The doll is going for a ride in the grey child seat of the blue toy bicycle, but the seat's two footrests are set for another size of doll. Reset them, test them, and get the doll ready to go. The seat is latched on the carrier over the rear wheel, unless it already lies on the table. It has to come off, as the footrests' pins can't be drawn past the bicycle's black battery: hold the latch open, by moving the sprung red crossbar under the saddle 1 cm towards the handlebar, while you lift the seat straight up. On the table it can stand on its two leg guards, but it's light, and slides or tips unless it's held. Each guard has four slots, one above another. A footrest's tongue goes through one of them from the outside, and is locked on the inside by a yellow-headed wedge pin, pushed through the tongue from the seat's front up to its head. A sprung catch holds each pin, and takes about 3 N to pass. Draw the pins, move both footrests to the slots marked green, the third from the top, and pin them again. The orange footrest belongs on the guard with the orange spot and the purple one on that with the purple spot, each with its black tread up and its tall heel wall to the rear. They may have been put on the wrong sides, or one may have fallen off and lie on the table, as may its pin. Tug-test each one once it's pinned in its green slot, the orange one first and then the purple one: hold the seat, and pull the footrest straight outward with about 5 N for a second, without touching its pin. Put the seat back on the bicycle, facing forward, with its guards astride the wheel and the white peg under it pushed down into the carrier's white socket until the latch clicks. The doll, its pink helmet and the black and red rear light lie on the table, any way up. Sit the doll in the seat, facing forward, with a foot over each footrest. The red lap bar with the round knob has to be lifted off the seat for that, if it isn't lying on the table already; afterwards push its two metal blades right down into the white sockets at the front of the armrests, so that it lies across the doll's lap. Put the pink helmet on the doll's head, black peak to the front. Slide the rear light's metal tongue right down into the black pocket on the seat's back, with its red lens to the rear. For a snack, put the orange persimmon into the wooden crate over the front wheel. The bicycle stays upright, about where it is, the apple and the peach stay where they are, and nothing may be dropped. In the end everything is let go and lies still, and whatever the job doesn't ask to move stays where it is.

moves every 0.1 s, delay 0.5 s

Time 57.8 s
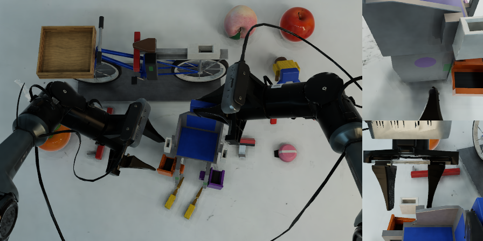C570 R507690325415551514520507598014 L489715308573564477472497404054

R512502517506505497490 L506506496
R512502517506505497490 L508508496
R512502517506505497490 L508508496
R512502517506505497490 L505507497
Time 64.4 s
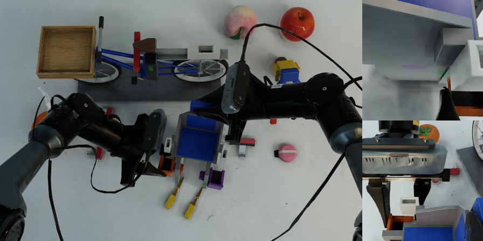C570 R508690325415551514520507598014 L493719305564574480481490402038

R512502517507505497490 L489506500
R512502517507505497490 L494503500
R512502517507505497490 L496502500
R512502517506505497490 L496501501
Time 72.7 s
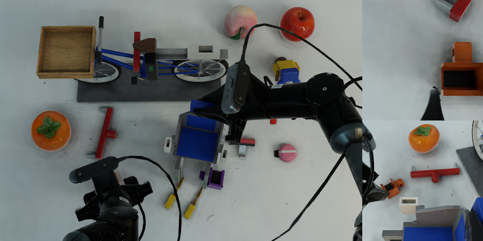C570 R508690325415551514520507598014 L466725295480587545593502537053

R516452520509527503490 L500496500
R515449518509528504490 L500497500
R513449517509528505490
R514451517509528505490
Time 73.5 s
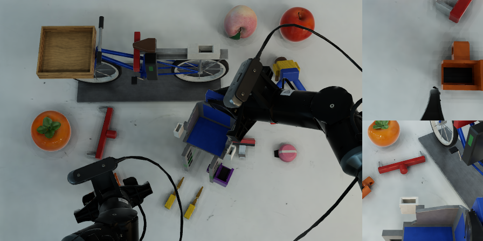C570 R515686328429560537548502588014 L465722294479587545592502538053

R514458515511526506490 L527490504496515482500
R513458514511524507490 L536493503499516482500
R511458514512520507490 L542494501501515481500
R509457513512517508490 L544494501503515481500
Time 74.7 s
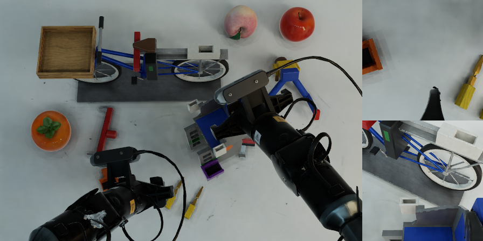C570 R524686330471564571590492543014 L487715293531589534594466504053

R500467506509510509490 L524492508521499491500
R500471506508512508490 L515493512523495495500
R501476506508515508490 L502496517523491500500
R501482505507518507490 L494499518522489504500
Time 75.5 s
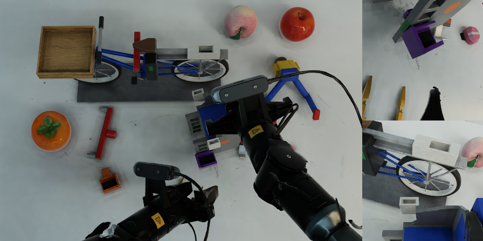C570 R525684330487559580597490523014 L512708292561560552578443475053

R501510506501512505490 L475510512513486518500
R501514505500506503490 L476511512512486518500
R500512505 L482513512509487518500
R500510504 L487514512507489517500
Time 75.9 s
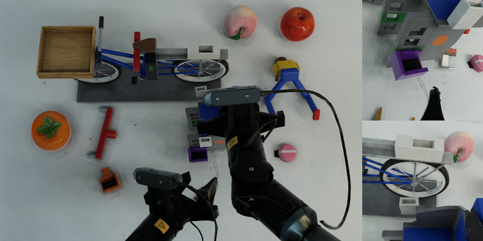C570 R525687330506554584600490499014 L510707297549549572585455472053

R500510502 L491513510505491515500
R500510502497500500490 L492511507504492512500
R500510502497500500490 L493509505503493510500
R501510502497500500490 L494509505503494509500
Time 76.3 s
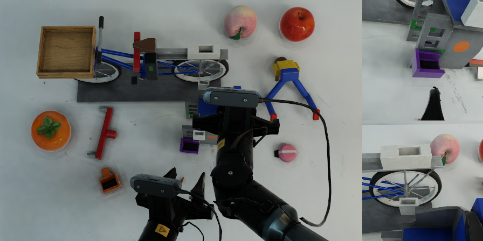C570 R526688331512551585599495489014 L504711300531548583595475480053

R501509502497500499490 L494509504503495509500
R501509501496499499490 L494509504502495509500
R500509501496499499490 L493508504502495509500
R500509501496499499490 L494505504502496506500
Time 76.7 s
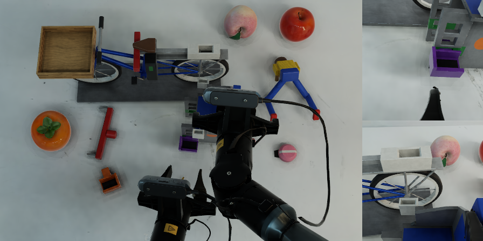C570 R526688331512551585599495488014 L503715302518548586598488486053

R500509501496499499490 L494503503503497504500
R500509501496499499490 L494501503503498503500
R500509501497499499490 L495500503503498502500
R500509501497499499490 L495500502502498502500
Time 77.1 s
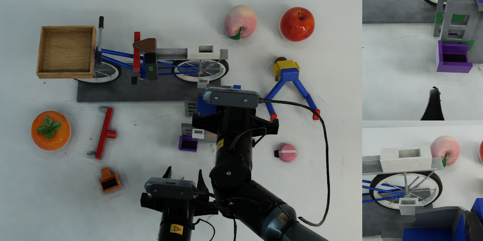C570 R526688331512551585599495488014 L503718302512549586599494489053

R500509501496499499490 L495500502502498502500
R501509501496499499490 L496500502502498502500
R501509501496499499490 L497500502
R500509501496499499490
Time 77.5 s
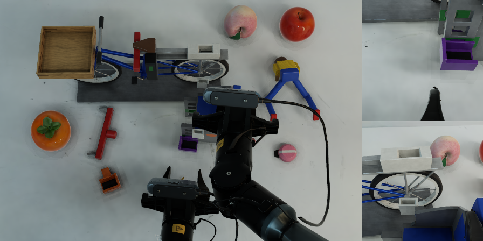C570 R526688331512551585599495488014 L502719302510549586599497490053

R500509501496499499490
R500509501496499499490
R500509501496499499490
R500509501496499499490 L502502508500502499500
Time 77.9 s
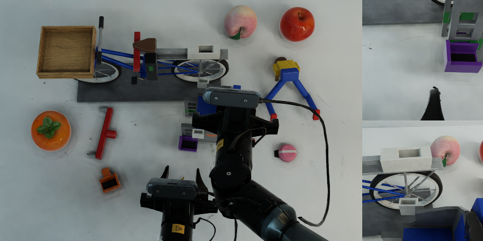C570 R526688331512551585599495488014 L501719303508548588600499492053

R500509501496499499490 L504503517500504498500
R500509501496499499490 L506505524500506497500
R500509501496499499490 L507506526500506496500
R500509501496499499490 L506505518500505497500
R500509501496499499490 L506505514499504498500
R500509501496499499490 L505506513499503499500
R500509501496499499490 L505505509
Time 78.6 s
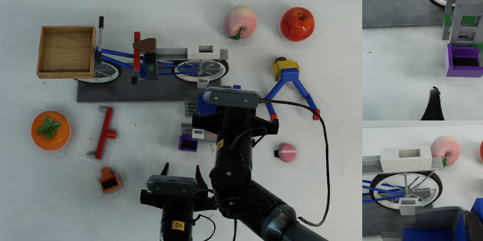C570 R526688331512551585599495488014 L502719307510547588599498490053

R500509501496499499490 L503506509
R500509501496499499490 L503505509
R500509501496499499490 L503506510
R500509501496499499490 L503505509
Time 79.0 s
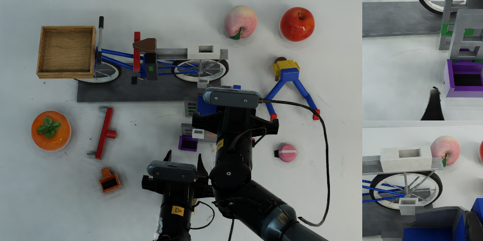C570 R526688331512551585599495488014 L503721312513546588599497487053

R500509501496499499490 L503505509
R500509501496499499490 L502505509
R500509501496499499490 L502505507
R500509501496499499490 L502503505
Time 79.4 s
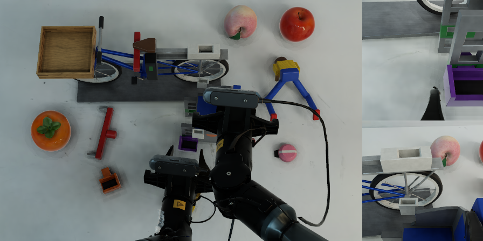C570 R526688331512551585599495488014 L504723315514546588599497486053

R500509501496499499490 L502502503
R500509501496499499490 L502501502
R500509501496499499490 L501501501
R500509501496499499490 L501502501
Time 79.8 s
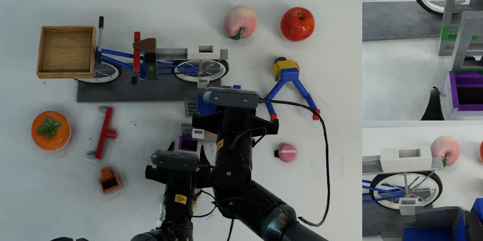C570 R526688331512551585599495488014 L504724317514546588599497486053

R500509501496499499490
R500509501496499499490
R500509501496499499490
R500509501496499499490
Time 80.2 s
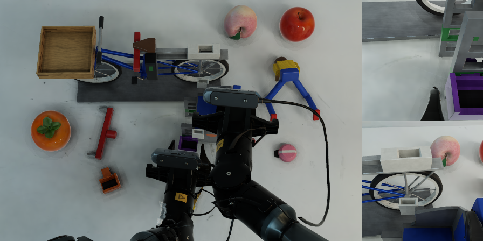C570 R526688331512551585599495488014 L504724318514546587599496486053

R500509501496499499490
R500509501496499499490 L500500500500500500494
R500509501496499499490 L500500500500500500494
R500509501496499499490 L500500500500500500488
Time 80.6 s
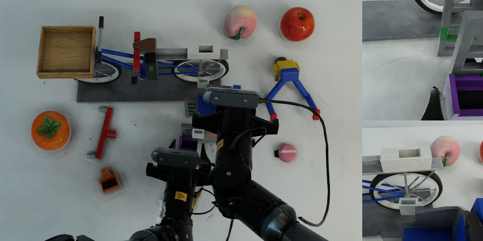C570 R526688331512551585599495488014 L505724318515547587599496485053

R500509501496499499490 L500500500500500500488
R500509501496499499490 L500500500500500500488
R500509501496499499490 L500500500500500500488
R500509501496499499490 L500500500500500500488
R500509501496499499490 L500500500500500500494
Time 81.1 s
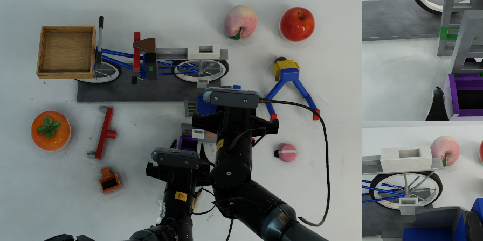C570 R526688331512551585599495488014 L505724318515547587599496485044

R500509501496499499490 L500500500500500500494
R500509501496499499490 L500500500500500500494
R500509501496499499490 L500500500500500500504
R500509501496499499490
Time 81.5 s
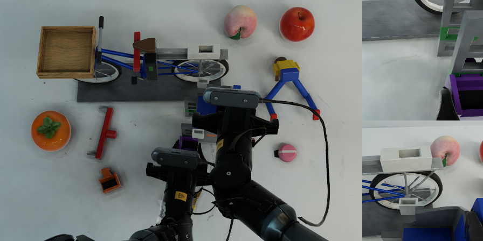C570 R526688331512551585599495488014 L505724318515547587599496485038

R500509501496499499490
R500509501496499499490
R500509501496499499490
R500509501496499499490
R500509501496499499490
R500509501496499499490 L500500500494500501500
R500509501496499499490 L500500500488500503500
R500509501496499499490 L500500499489500503500
R500509501496499499490 L500502498492500501500
R500509501496499499490 L499503497496500500500
R500509501496499499490 L499504497
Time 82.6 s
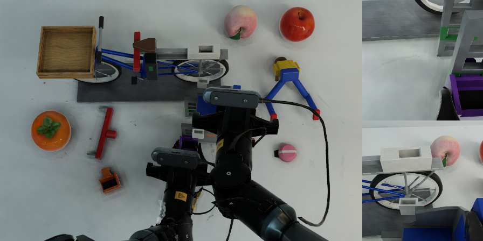C570 R526688331512551585599495488014 L505724318515547587599496485038

R500509501496499499490 L500504495
R500509501496499499490 L499504494
R500509501496499499490 L499504492
R500509501496499499490 L498505490
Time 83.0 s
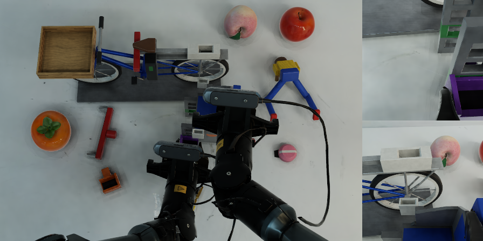C570 R526688331512551585599495488014 L505724318514555583599498485038

R500509501496499499490 L498505488
R500509501496499499490 L498505486
R500509501496499499490 L498504485
R500509501496499499490 L498504484
R500509501496499499490 L498504487
R500509501496499499490 L498504487
R500509501496499499490 L498503486
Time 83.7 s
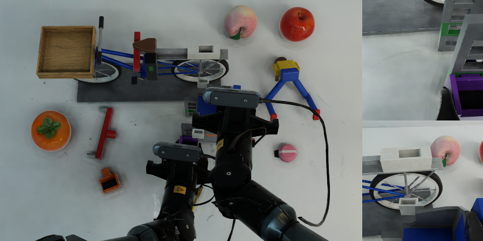C570 R526688331512551585599495488014 L505724317514555582599497486038

R500509501496499499490 L498503488
R500509501496499499490 L498502487
R500509501496499499490 L498500487
R500509501496499499490 L499498490
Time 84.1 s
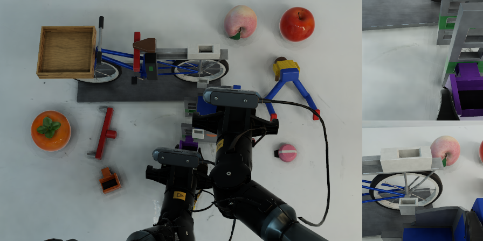C570 R526688331512551585599495488014 L505724315514555582599497485038

R500509501496499499490 L499496494
R500509501496499499490 L499495496
R500509501496499499490 L499496497
R500509501496499499490 L499496497
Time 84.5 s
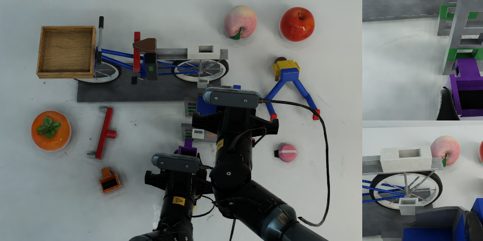C570 R526688331512551585599495488014 L504725312514556582599498485038

R500509501496499499490 L498496497
R500509501496499499490 L499496498
R500509501496499499490 L499497499
R500509501496499499490 L499498500
R500509501496499499490
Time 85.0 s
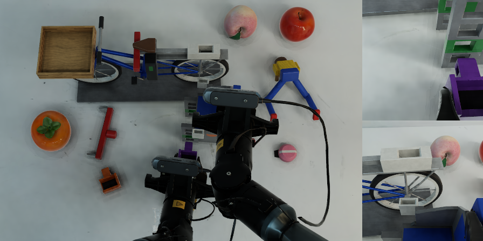C570 R526688331512551585599495488014 L504726311514557581599498485038

R500509501496499499490
R500509501496499499490
R500509501496499499490
R500509501496499499490 L498498498502508499500
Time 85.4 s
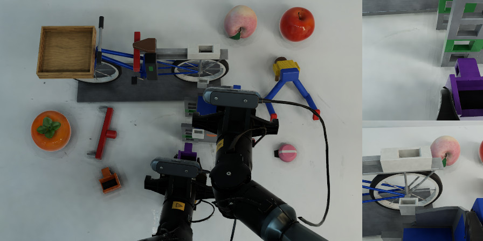C570 R526688331512551585599495488014 L504725310514557581599497486038

R500509501496499499490 L495496497504515497500
R500509501496499499490 L495496495505520496500
R500509501496499499490 L497497495504523496500
R500509501496499499490 L498498494503524497500
R500509501496499499490 L498498494502524497500
R500509501496499499490 L497499495502524498500
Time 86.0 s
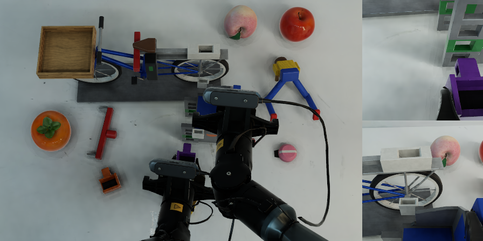C570 R526688331512551585599495488014 L503724309516555582598497482038

R500509501496499499490 L497499495502523499500
R500509501496499499490 L497499496503524500500
R500509501496499499490 L497498497503524501500
R500509501496499499490 L496498499503524501500
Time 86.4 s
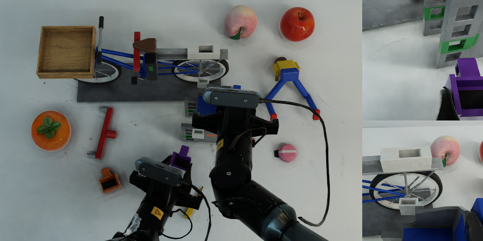C570 R526688331512551585599495488014 L500723308538550578591495459038

R500509501496499499490 L496499499503524502500
R500509501496499499490 L495501499502524503500
R500509501496499499490 L496502500502524504500
R500509501496499499490 L497502503501524504500
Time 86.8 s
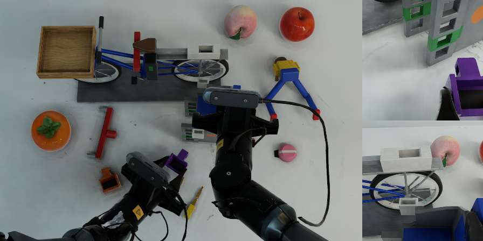C570 R526688331512551585599495488014 L498723306559549565576495435038

R500509501496499499490 L496505505501524505500
R500509501496499499490 L495509505499524506500
R500509501496499499490 L494512506499523507500
R500509501496499499490 L494513507498523508500
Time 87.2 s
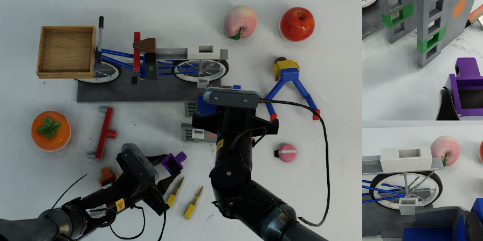C570 R526688331512551585599495488014 L496723306573549549556498417038

R500509501496499499490 L493514507497522508500
R500509501496499499490 L494512505497515506500
R500509501496499499490 L494513503498509504500
R500509501496499499490 L496513502498504502500
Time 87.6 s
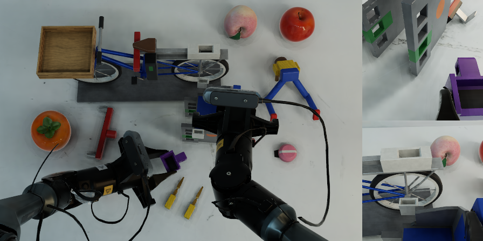C570 R526688331512551585599495488014 L495723308580552529532502405038

R500509501496499499490 L496513503
R500509501496499499490 L496513504499502502500
R500509501496499499490 L496513505
R500509501496499499490 L496512506
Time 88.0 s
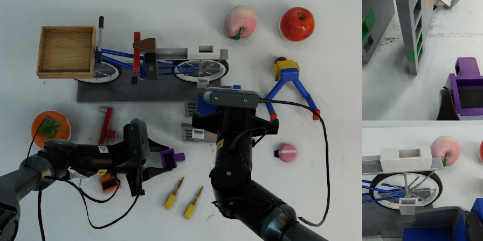C570 R526688331512551585599495488014 L494726309581557512513502401038

R500509501496499499490 L496509505
R500509501496499499490 L496507505
R500509501496499499490 L496505504
R500509501496499499490 L497504504
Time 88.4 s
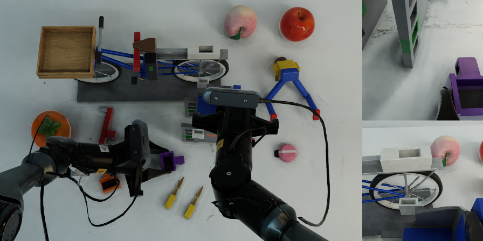C570 R526688331512551585599495488014 L494728309581558509511501401038

R500509501496499499490 L497504504
R500509501496499499490 L497504504
R500509501496499499490 L497503504
R500509501496499499490 L499502502
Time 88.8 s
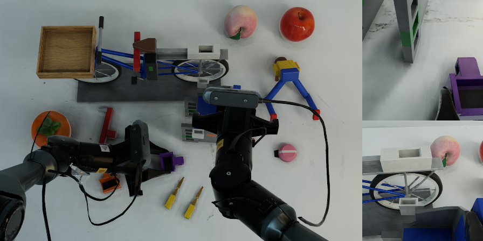C570 R526688331512551585599495488014 L493730309580559509510500401038

R500509501496499499490
R500509501496499499490
R500509501496499499490
R500509501496499499490
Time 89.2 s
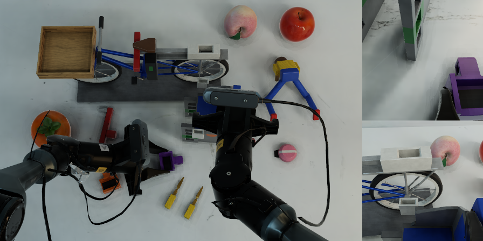C570 R526688331512551585599495488014 L493731310580559509511500401038

R500509501496499499490 L500500500500501500515
R500509501496499499490 L500500500500501500515
R500509501496499499490 L500500500500501500510
R500509501496499499490
R500509501496499499490
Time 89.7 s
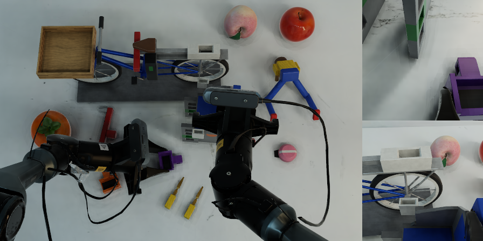C570 R526688331512551585599495488014 L493731310580559509511501401038

R500509501496499499490
R500509501496499499490
R500509501496499499490 L494495499
R500509501496499499490 L489490498
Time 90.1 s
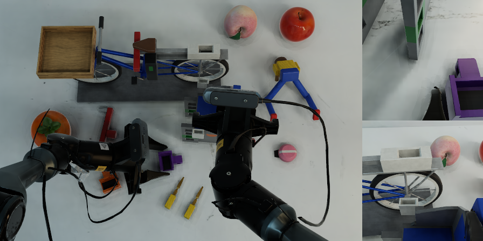C570 R526688331512551585599495488014 L493731310580559508509501400051

R500509501496499499490 L486485497
R500509501496499499490 L485481496500499500500
R500504501496499499490 L476480494499496497500
R500499501496499499490 L468480493498494495500
R500495501496499499490 L464480494498493493500
R500486502497496499490 L464482489500493494494
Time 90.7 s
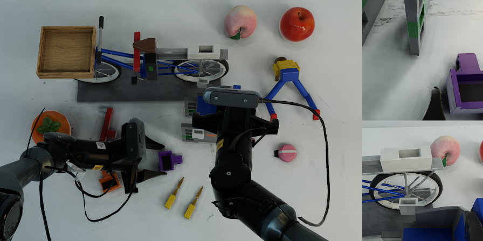C570 R526688331512551585599495488014 L491730311580559508509501400051

R500479503498493500490 L464483482502493494494
R500473504499491500490 L466486479502494495494
R498469505500488502490 L470491474503493496488
R497465507501485504490 L474496469504493498488
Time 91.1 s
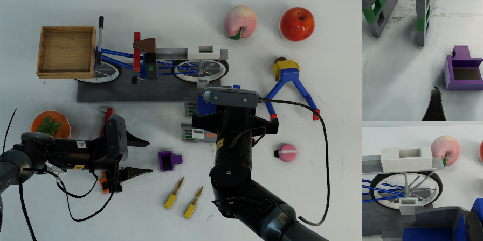C570 R525688331512551585599495489014 L482724311582556511514499401051

R496462508502485506490 L477499466504493499488
R495460509504484507490 L478508470503492499488
R493457509505484509490 L478517474501491499488
R493455509506485509490 L480521478500491499492
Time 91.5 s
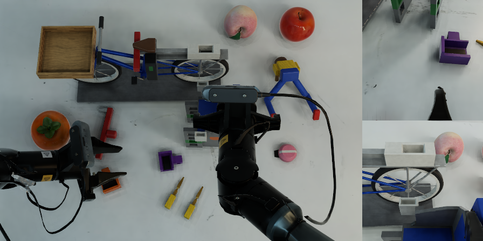C570 R526687331509555583599491496014 L470719306584551518522498403043

R492455508507486510490 L488515486499494499500
R492454509508486510490 L495507493499496499500
R491453510509487511490 L500502497
R492452511509487510490 L501501498
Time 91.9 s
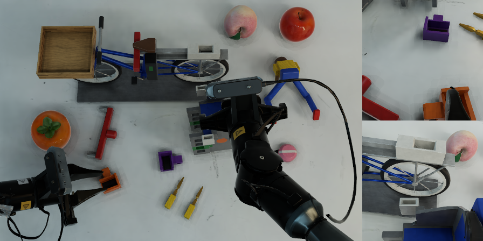C570 R526686332497559580599489512014 L461721296583549526529501404025

R492451511510489511490 L501501497
R493449512511490511490 L501501497
R493449513512492511490 L501500498
R495448515513493510490
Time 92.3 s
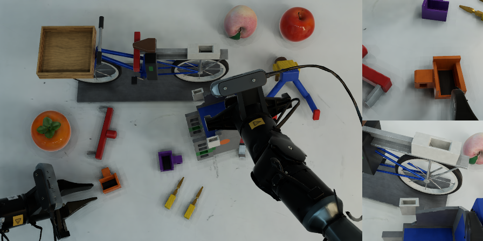C570 R525685332484562577596491527014 L456725293581549531534502406020

R496449516513494510490
R498451517513494510490
R498455517512493510490
R499459517511493509490
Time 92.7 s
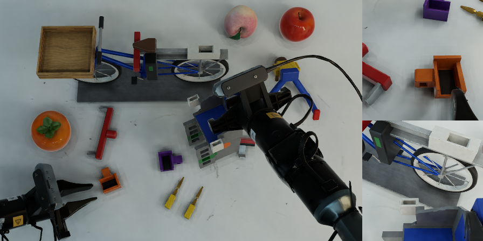C570 R523686332473565571591494541014 L456725292581549531536501407020

R498463517510491508490
R498466517509490508490
R497470518509486509490
R496474518509484509490
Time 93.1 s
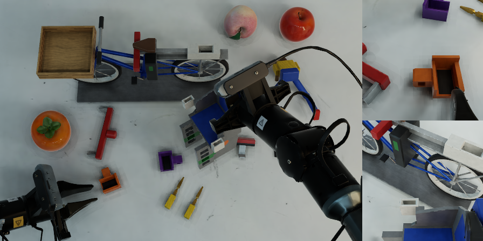C570 R521684332462563568586497551014 L457725292581549532536500407020

R495480518510482508490
R494484517509481508490
R496485516509486507490
R498484515508491506490
